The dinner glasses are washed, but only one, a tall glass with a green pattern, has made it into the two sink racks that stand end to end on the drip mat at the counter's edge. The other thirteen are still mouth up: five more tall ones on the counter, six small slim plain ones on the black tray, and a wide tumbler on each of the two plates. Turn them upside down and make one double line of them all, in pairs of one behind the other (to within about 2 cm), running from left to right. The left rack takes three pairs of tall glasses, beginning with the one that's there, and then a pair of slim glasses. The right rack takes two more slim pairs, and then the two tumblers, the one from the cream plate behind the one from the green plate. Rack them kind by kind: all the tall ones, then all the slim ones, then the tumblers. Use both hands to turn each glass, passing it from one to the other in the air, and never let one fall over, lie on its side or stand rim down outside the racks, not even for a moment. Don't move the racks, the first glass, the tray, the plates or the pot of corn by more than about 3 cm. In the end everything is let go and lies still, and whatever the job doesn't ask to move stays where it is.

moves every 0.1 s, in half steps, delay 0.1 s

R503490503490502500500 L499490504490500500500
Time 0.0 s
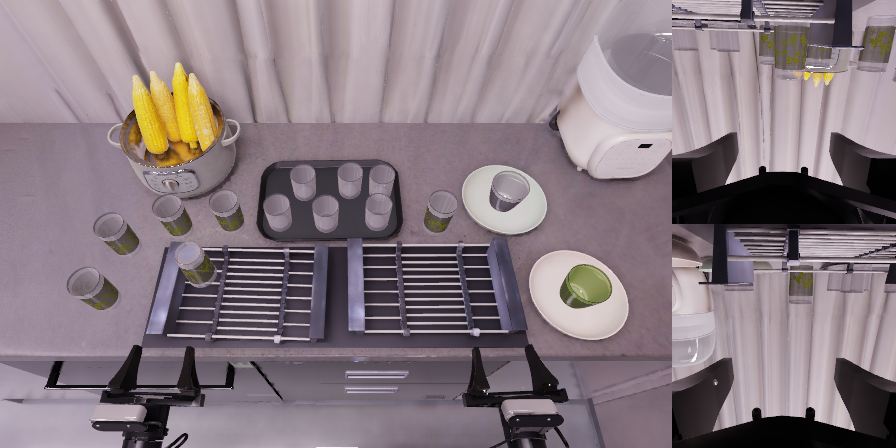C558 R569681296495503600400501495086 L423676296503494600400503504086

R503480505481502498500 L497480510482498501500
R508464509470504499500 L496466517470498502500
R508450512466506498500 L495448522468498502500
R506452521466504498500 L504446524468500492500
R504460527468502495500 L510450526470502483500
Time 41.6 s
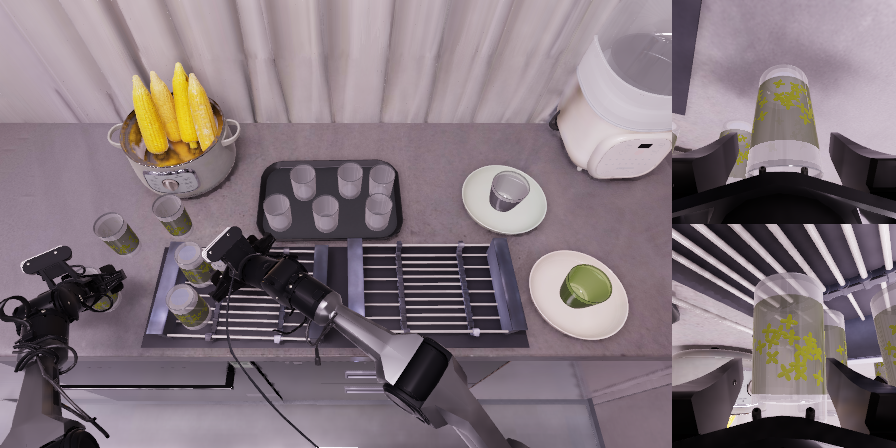C558 R440692344436562545442500419069 L372694331470580552413499451086

R524434480497500503500 L500496500502500501495
R527438483493502505500 L500494497502500501495
R526450487489502507500 L500494497503500500492
R526458490487504510500 L501494498503500500495
R526464490484504510500 L498492499502500501492
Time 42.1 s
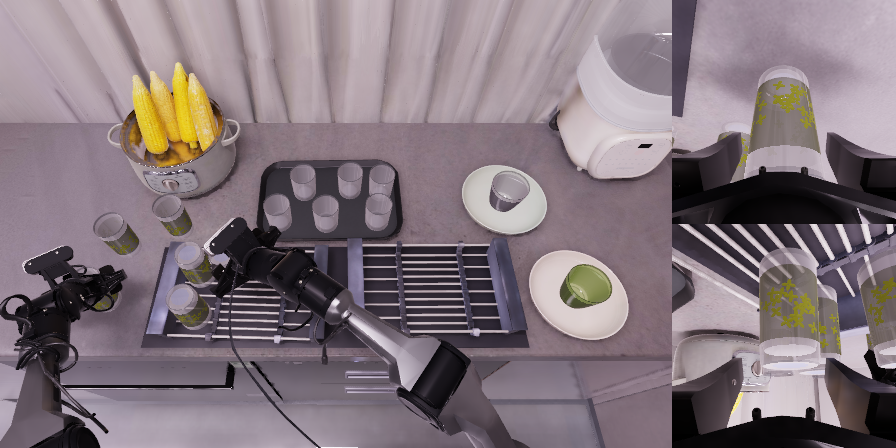C558 R445680342435562544441495420069 L372695331470580552413499451077

R526468490483502512500 L500492500502500501494
R526468490481502510514 L500492500503500500492
R526470490481502510514 L500492500503500500494
R524472489480502512508 L500494500502500501478
R523472488481500513500 L500498500500500500480
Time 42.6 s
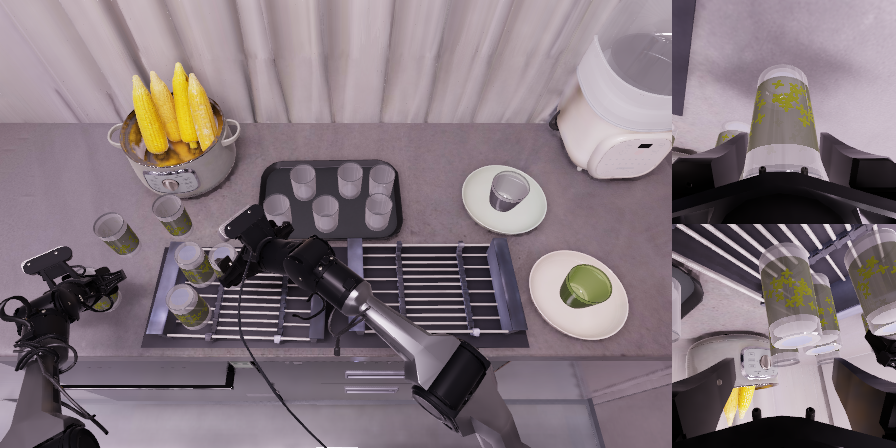C558 R450674341432562540439482423083 L372694331470579553413500451059

R523474488481500513500 L500500500500500500489
R523476488480500512500 L502500501500500500489
R523476488479500514500 L499484504503500503489
R521478486479500514500 L497468507506500502490
R521480486479500514500 L498444506506500502490
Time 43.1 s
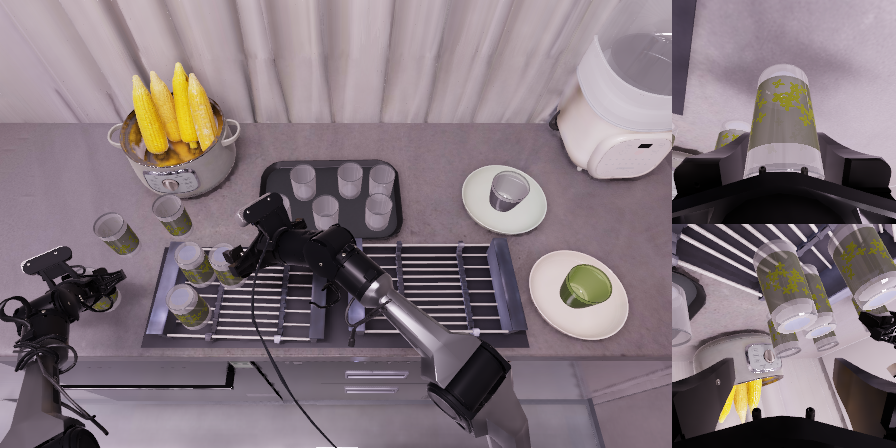C558 R456668341428560535439469428084 L372694330470580553413500451059

R521480484479500514500 L498420506505500504490
R519480482477500515500 L519410505509496495490
R518482481477500515500 L540412504511492483490
R511490483483498512500 L536440503510494485490
R508492483484498510500 L546446504512492479490
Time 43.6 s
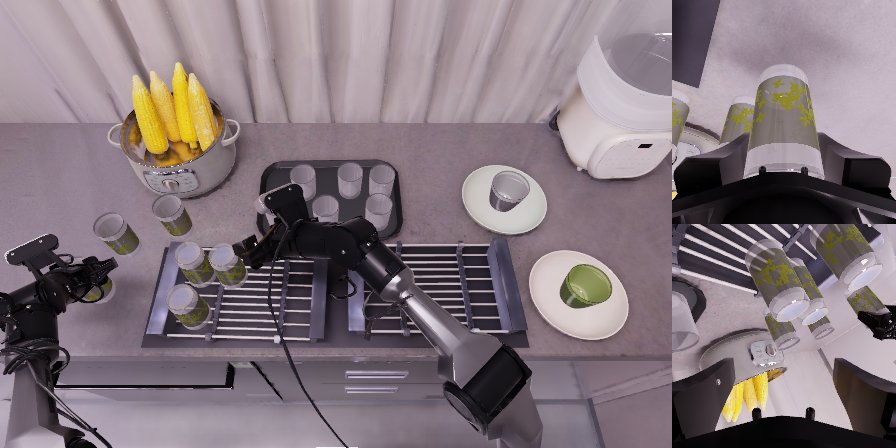C558 R461663340424557531439456434084 L375681331472579554415506448059

R509492482483498512500 L557446505514490473490
R507494482484498510500 L556450507514492473490
R509492482483498512500 L565446506517490470490
R509490482480498512500 L570446505518490465490
R507494482481496510500 L563452508515492469490
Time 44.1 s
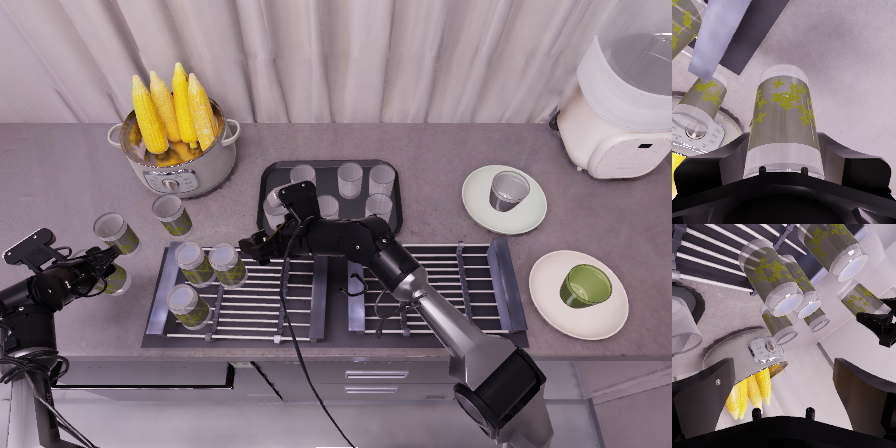C558 R464660339422555529441449438084 L386673331482579559421524443059

R508494481481496510500 L569452507515492466490
R509494479480496512500 L575450506517492463490
R506496479481496510500 L565458506514492467490
R506494479481496513500 L569456507515492463490
R509492476480498515500 L576456508516492459490
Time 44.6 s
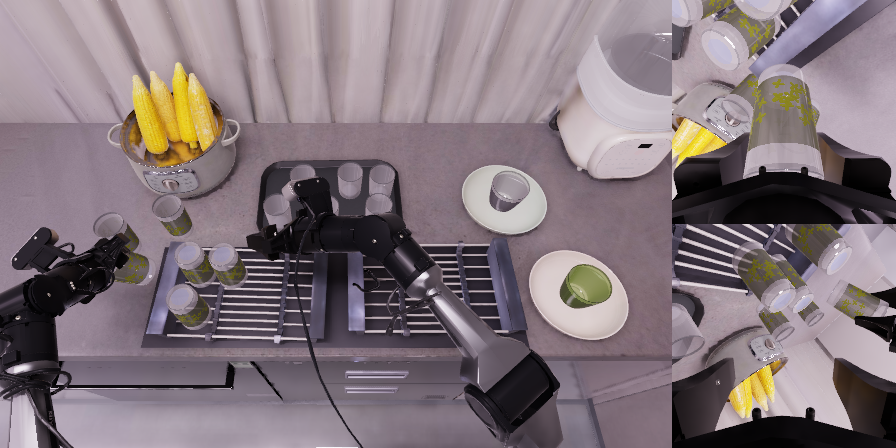C558 R468657338419552527443441443084 L398666331494577564433544441059

R505496478481496513500 L563464508514494467490
R505494478480496515500 L568466509513494462490
R506492479477496515500 L576470508512494456490
R510492475476496517500 L591474509512492448490
R510490475475496518500 L596482508510492444490
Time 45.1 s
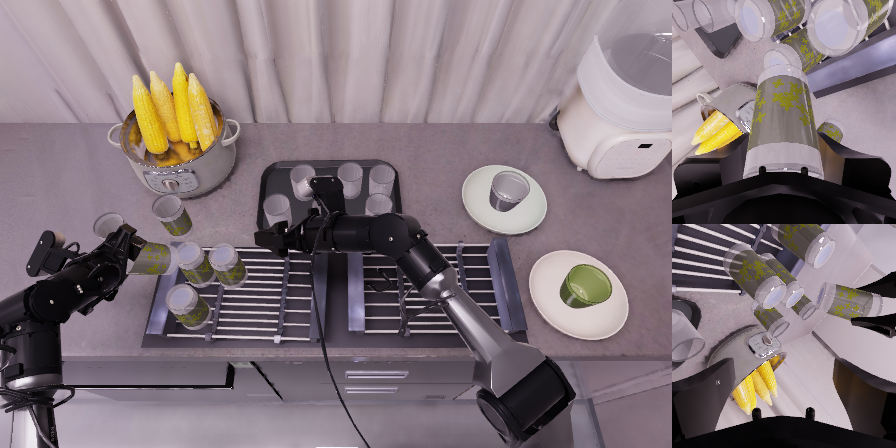C558 R472654337416548526446433449084 L412660331508571570450564441059

R510490472475496518500 L594488512508492442490
R509490474475494518500 L591490512507490441490
R507492472474494520500 L588490512505490440490
R507492472474494520500 L588490509502490440490
R507492472474494520500 L586486508499492440490
